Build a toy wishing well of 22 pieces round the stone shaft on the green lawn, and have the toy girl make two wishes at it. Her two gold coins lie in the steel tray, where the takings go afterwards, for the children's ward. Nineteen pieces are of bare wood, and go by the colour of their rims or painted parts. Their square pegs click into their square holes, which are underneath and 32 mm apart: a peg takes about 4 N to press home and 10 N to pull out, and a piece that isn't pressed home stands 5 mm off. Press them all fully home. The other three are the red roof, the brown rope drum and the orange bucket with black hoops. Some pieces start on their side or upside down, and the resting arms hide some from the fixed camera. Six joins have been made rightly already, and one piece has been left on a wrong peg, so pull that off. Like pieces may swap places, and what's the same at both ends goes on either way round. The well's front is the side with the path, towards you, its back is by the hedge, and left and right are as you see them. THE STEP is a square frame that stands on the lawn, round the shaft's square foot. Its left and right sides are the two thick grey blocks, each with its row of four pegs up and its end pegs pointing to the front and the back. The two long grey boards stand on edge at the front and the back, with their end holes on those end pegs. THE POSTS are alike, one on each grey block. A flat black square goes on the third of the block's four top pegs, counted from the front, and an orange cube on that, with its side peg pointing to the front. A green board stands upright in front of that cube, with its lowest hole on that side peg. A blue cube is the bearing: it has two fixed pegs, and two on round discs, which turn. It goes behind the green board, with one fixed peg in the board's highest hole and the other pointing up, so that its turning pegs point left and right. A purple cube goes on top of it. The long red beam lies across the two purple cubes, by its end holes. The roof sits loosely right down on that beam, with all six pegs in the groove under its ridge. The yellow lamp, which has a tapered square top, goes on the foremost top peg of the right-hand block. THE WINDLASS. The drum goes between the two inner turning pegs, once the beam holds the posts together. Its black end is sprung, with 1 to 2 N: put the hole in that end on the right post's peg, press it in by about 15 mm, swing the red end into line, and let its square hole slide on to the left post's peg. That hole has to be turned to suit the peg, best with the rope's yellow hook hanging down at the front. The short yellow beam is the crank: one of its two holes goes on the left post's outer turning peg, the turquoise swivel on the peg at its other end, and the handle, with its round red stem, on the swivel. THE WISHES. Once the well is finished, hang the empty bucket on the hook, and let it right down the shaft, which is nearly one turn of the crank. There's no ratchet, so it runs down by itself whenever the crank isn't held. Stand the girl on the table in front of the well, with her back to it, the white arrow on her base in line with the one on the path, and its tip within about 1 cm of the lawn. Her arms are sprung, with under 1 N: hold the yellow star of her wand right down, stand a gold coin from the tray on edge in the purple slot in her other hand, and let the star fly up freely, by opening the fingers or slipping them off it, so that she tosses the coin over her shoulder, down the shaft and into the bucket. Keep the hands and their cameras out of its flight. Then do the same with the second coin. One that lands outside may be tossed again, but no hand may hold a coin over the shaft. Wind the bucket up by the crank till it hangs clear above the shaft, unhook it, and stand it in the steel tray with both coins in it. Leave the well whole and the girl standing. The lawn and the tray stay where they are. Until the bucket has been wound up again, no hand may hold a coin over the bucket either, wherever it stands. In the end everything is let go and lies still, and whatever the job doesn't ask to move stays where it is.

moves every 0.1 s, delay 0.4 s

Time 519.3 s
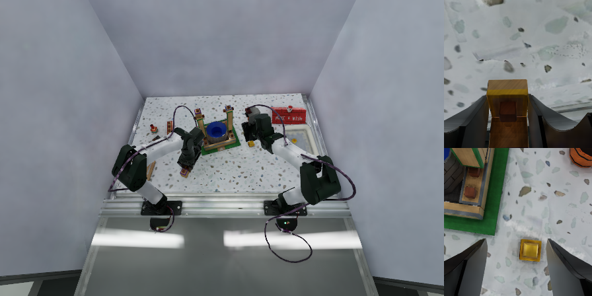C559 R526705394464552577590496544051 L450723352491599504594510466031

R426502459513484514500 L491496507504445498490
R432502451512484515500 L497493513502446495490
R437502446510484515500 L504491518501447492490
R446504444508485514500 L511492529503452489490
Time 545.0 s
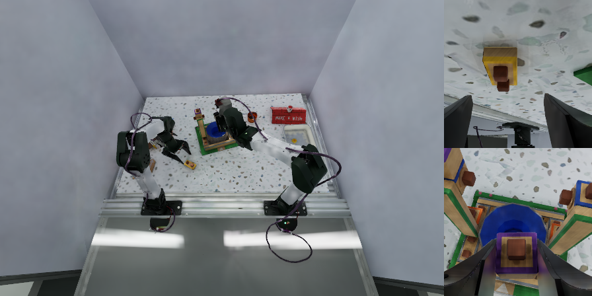C559 R494676400458529586589496545031 L442723370526594480553503585073

R505526515500504502490 L520409537542519480500
R501526503500502502490 L522412540547522481500
R501517500 L523418540549524483500
R500507500502501502490 L523421541551526485500
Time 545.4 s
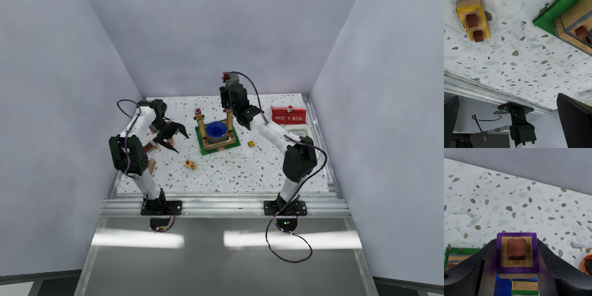C559 R502664420471523593595498530031 L442698379532595496557484581085

R500496502503501503490 L524424540553528488500
R500495502503501503490 L525425538554530491500
R501497501503501503490 L529432538556532494500
R500497501502501503490 L532438539557534497500
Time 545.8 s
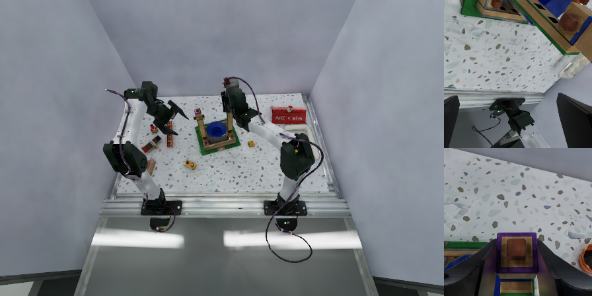C559 R503674422473527593596497528031 L447676391547585525563448558085

R500497501502501503490 L540459543555536500500
R500497501502501502490 L548473545553537502500
R500497501502501502490 L554495544547536503500
R500497501502501503490 L556509541542534503500
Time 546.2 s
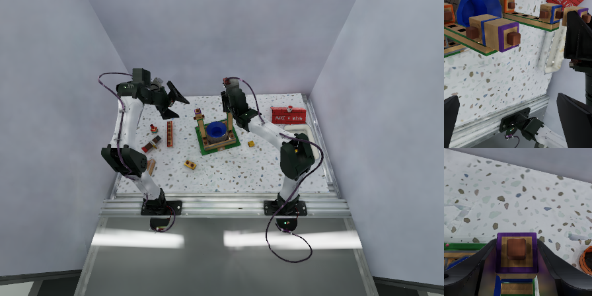C559 R503673422473526593596497528031 L451658401560565547567428516085

R501497501502501503490 L552513533536529502500
R500497501502501503490 L547515525530526501500
R500497500502501503490 L537514516521520500500
R500497500502501503490 L530511510516516499500
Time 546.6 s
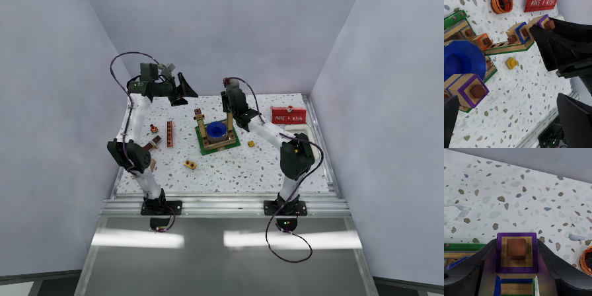C559 R503673422473525593596497528031 L463655412572549549567432469085

R500497501502501502490 L521504504512512498500
R500497501502501502490 L515499501510510497500
R500497501502501503490 L512497500509509497500
R500497501502501503490 L510497500508509497500
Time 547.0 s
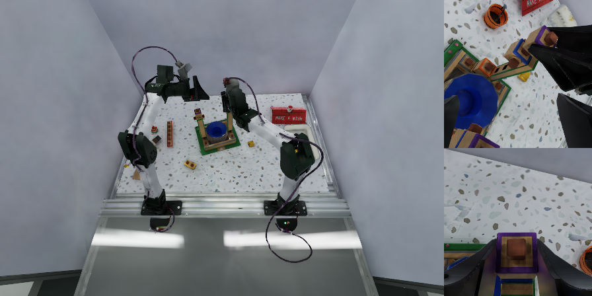C559 R503673422473525593596497528031 L475663419579543543561442445085

R501497501502501502490 L510498499507508497500
R500497501502501502490 L510498499506508497500
R500497501502501502490 L510499499506508497500
R500497501502501503490 L510499499506508497500
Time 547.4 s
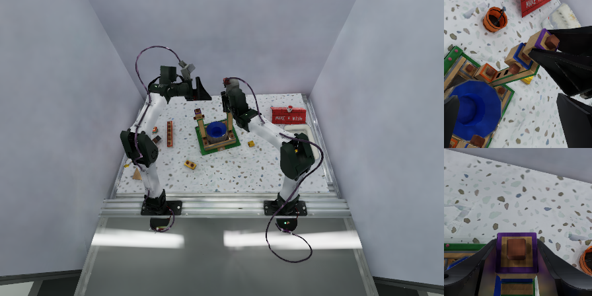C559 R503673422473525593596497528031 L477663420580542542559445442085

R500497501502501503490 L510498499506508497500
R500497501502501502490 L509498499506508497500
R500497501502501502490 L509498499506508497500
R500497501502501502490 L509498499506507497500
R501497501502501503490 L509498499507507497500
R501497501502501503490 L509498499507507497500
R501498501502501502490 L509498499506507497500
R500499500 L509495499507507497500
L509495499507507497500
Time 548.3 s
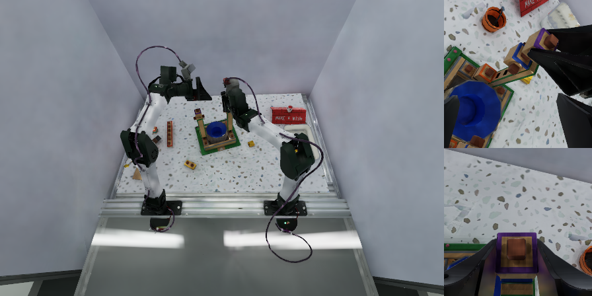C559 R503673422473525593596497528031 L477664420581541542559445441085

L509495499507507497500
L509495499507507497500
L509495499507507497500
R500497500 L509495498507507497500
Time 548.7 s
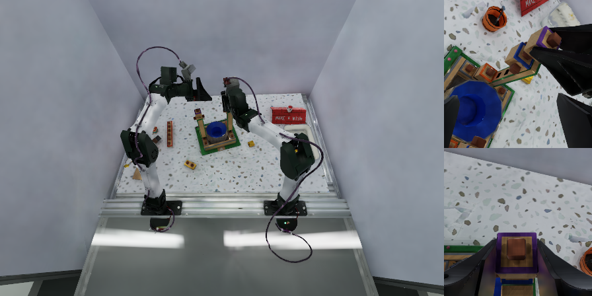C559 R503673422473524593596498528031 L477664420581541542559444441085

R500496500 L508496498506507498500
R500497499 L506496498504505498500
R500497499 L505496499504504499500
R500498499 L505496500503503499500
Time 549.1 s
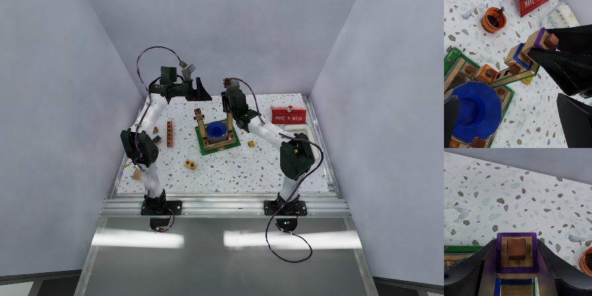C559 R503673422474524593596498527031 L477664420582540541558445440085

R500498499 L504496500503503499500
R499502498498499501490 L504496500503503499500
R498506497496498501490 L504496500503503499500
R499508497496498501490 L504496500503503499500
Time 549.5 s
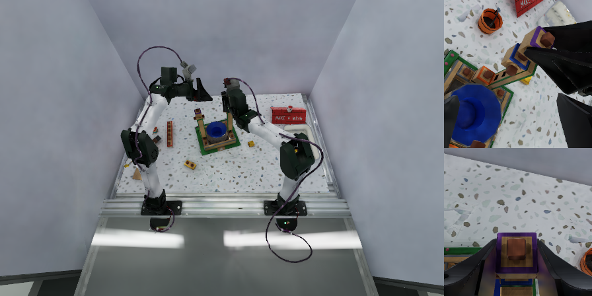C559 R503673423474523594596498527031 L478664420583539540556445437085

R499509497496498500490 L504496500503503499500
R499511496496498499490 L504496500503503499500
R499512496496498498490 L504496500503502499500
R499516495495498497490 L503496501503502499500
R499518495494498497490 L502495501
R500524494493498496490 L501496501
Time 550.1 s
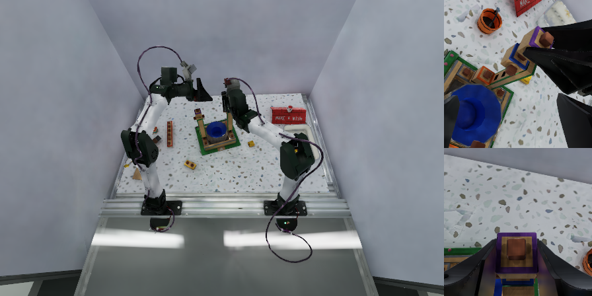C559 R503673422474524594596500527031 L478664420583539539555446437085

R501529493491498494490 L501497501
R501527493491498495490 L500497501
R500523494492498495490 L500497502
R500521495493498496490 L500497501
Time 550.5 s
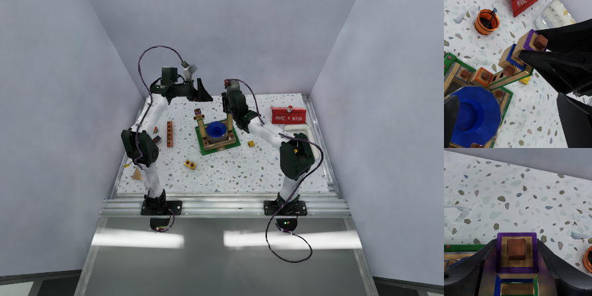C559 R503675422474525593596500527031 L479664419584538538554446435085

R500521494493498495490 L500497501
R500521495493498495490 L500497501
R500521494493498495490 L500497501
R501521495493498496490 L500497501
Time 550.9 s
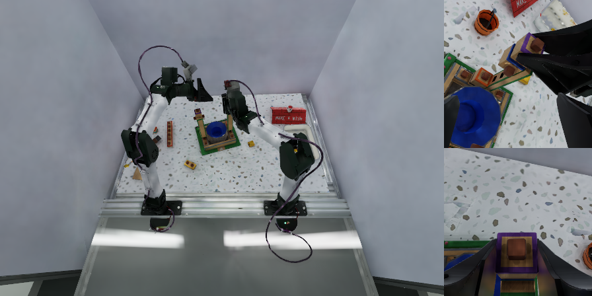C559 R503677422474526593596499527031 L479664419584538538553446435085

R501521495493498496490 L500497501
R500521495493498496490 L500498501
R500521494493498495490 L500498501
R500521494493498495490
R500521494493498495490
R501521495493498496490
R501521495493498496490
R501521495493498496490
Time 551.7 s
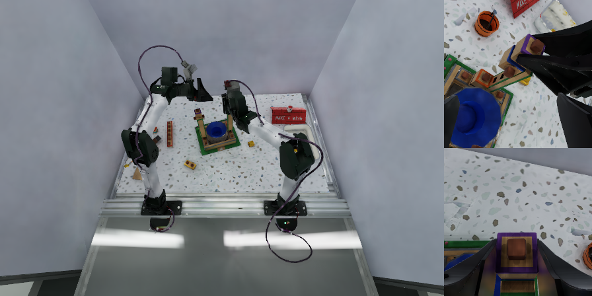C559 R503677422474526593596499527031 L479663420585537538553447434085

R500521494493498496490
R500521494493498496490
R500520494493498496490
R500521494493498496490
R500521494493498496490
R500520494493498496490
R500520494493498496490
R500520495493498496490
R500521495493498496490
R500521494493498496490
R501528495492498495490
R502535495490499495490
R504550492486498492490
R506565488481498489490
R509576484478498486490
R511586479474498483490
R512584478475498483490
R512584478475498483490
R508561485482499488490
R504538492488499492490
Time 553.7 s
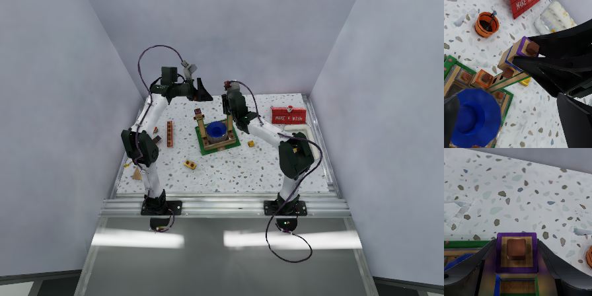C559 R503678422474527593596501527031 L479663420585537538553447434085

R501512496495499497490
R499486501501499501490
R499488501
R499489501
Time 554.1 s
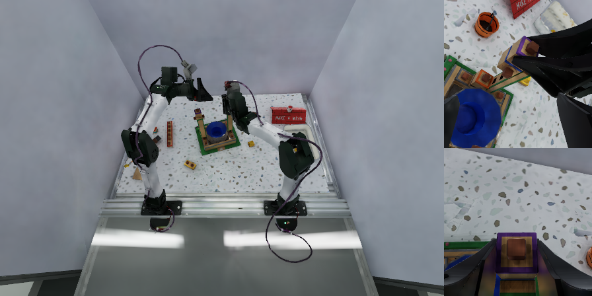C559 R503678422474526593596501527031 L479663420585537538553447434085

R499494500
R499499499500500499490
hold
hold
hold
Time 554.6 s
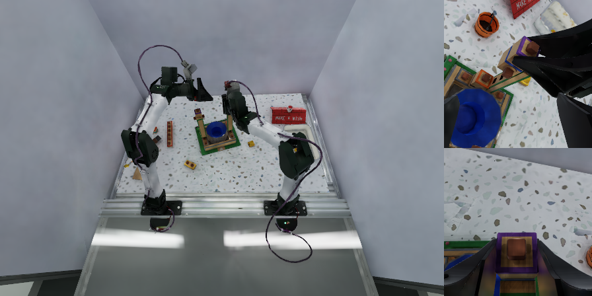C559 R503678422474526593596501527031 L479663420585537538553447434085

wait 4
R501499500500500499521
R501499500500500499521
R501499500500500499520
R500496501
R499494502
R499493502
R499493502
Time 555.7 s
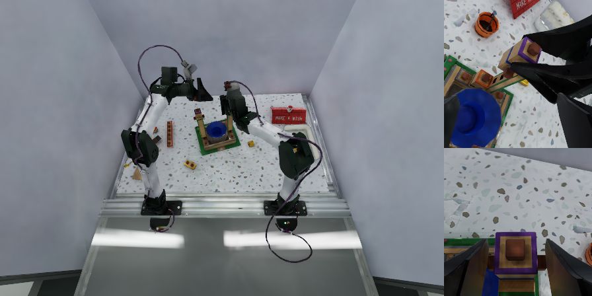C559 R503679422474528592596500527050 L479663420585537538553447434085

R499493502
R499493502
R500483499502500502500
R501474495502500503500
R502468491502500503500
R502462488503500504500
R503458486504500504500
R502454484505499505500
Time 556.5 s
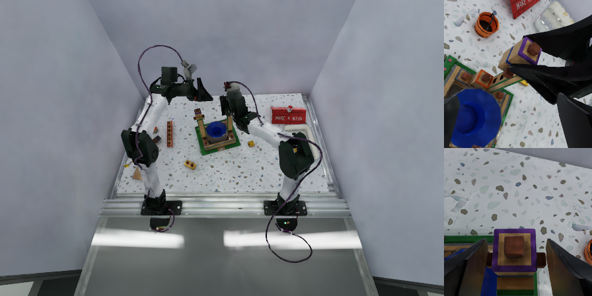C559 R503680421474529592596499527051 L479663420585537538553447434085

R506460482504499504506
R510470479502498503506
R514479478501498502505
R516487478500497501500
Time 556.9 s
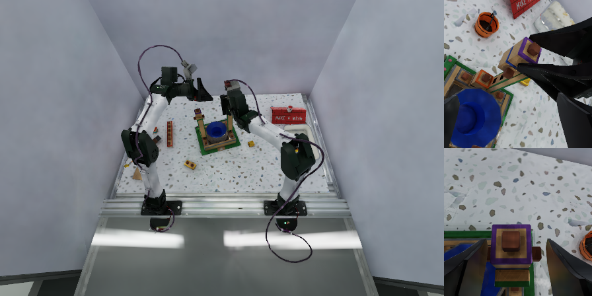C559 R505677420475531592596498527051 L479663420585537538553447434085

R518500478499496500500
R519508479498495500500
R525519475497494500500
R528524472497493500500
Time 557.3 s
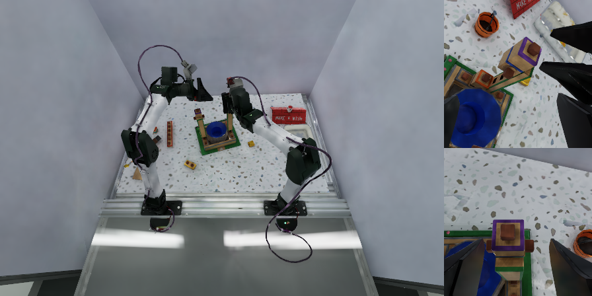C559 R507670416475529592596499527057 L479663420585537538553447434085

R533534466497492500500
R534537465498492502500
R532543465499493502500
R529546467500493503500
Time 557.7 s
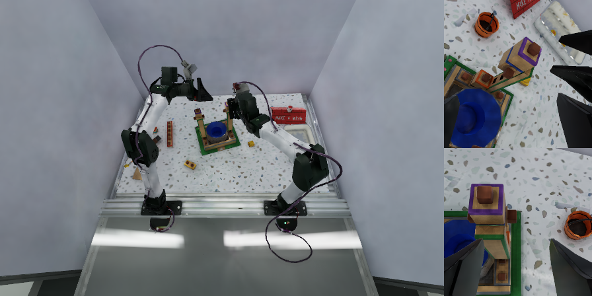C559 R515677409475535590596497528057 L479663420585537538553447434085

R521545474502494504500
R516542481503495504500
R507536493504496505500
R501532502505496504500
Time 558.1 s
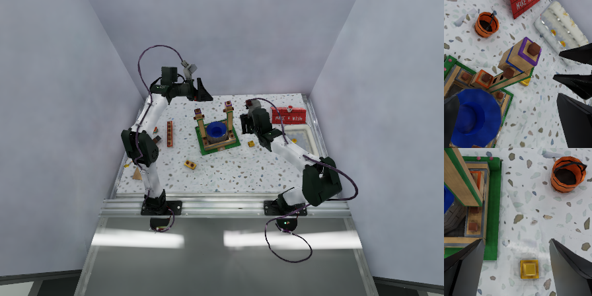C559 R530694397475545586595497530057 L479663420585537538553447434085

R496527505503497503500
R495528503499497502500
R494514501500497502500
R494502502502497503500
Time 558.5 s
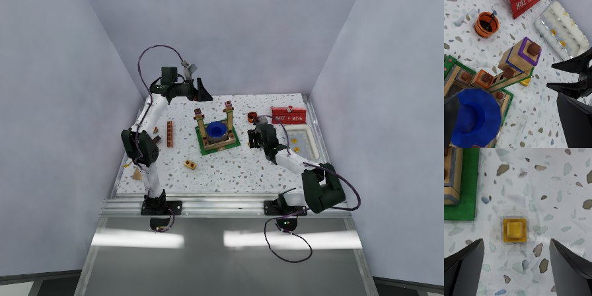C559 R538713390475550583595498530057 L479663420585537538553447434085

R495496502504497503500
R495496501503497503500
R495497500503497503500
R495499499502497503500
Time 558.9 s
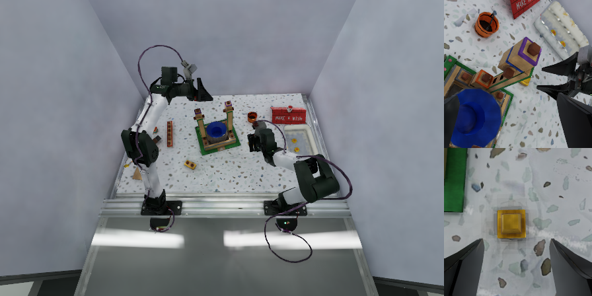C559 R539722390475553581595498530057 L479663420585537538553447434085

R496499499502498503500
R496499499501498502500
R496499499501498502500
R495499499501497502500
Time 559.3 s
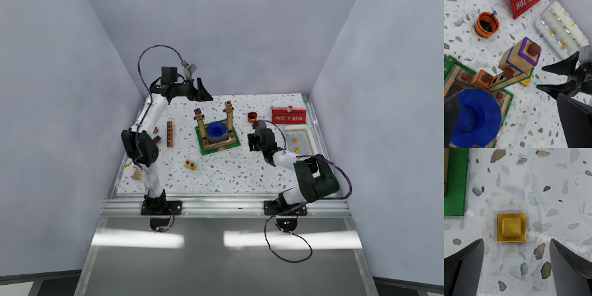C559 R539722390475551582595498531057 L479663420585537538553447434085

R495499499501497503500
R495499499501497503500
R495499499501497502500
R495499499501498502500
R495499499501498502500
R495499499501497502500
R496499499501498503500
R496499499501498503500
R495499499501497502500
R495499498501497502500
R495499498501497503500
R495499498501497503500
R495499498501497503500
R495499499501498502500
R495499499501498502500
R496499499501498502500
R496499499501498502500
R496499499501498502500
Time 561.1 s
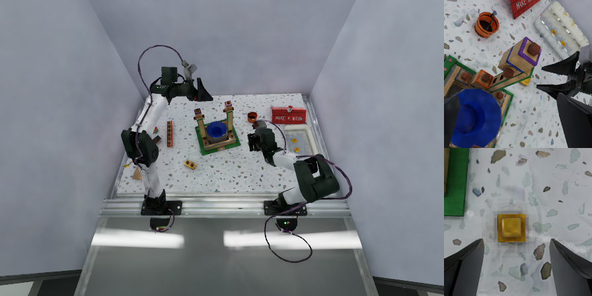C559 R539722390475551582595498531057 L479663420585537538553447434085

R496499499501498502500
R497499499
R497499499
R497499499
R497499499
R497499499
R497499500
R498498500
R498498501
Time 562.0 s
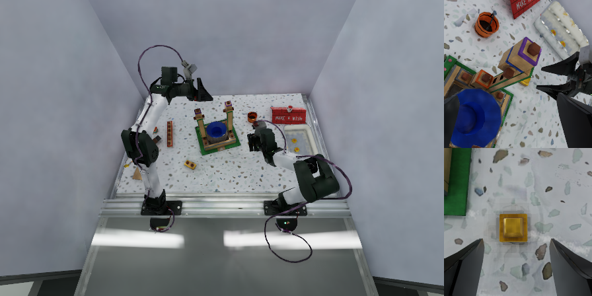C559 R538722390474551582595498532057 L479663420585537538553447434085

hold
hold
hold
R496500505503500502500
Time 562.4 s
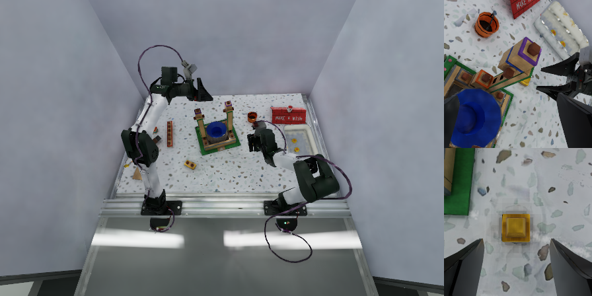C559 R538722390472550582595499533057 L479663420585537538553447434085

R493501510505499504500
R493508512504500503500
R494514512503500503500
R495516511502500502500
R496516509501501501500
